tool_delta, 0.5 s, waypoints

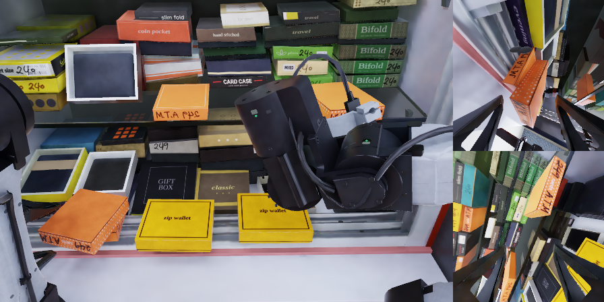R 104 231 456, 19 12 97, 38 91 -18, 75. L -294 402 405, 45 41 80, 19 -91 36, 82. Camera 495, 0 52 85, 100 1 0

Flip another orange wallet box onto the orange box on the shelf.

R558528518495511550501 L501497510501500502441
